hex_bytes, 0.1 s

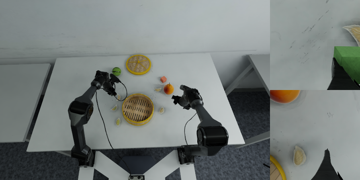R 281 893 422, 0 98 19, 88 8 -46, 54. L -188 925 536, 7 100 5, 72 -1 -69, 27. Camera 996, -1 86 52, 100 2 0

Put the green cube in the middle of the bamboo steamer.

80080080080080080075A82B8A37CD800800800C8C
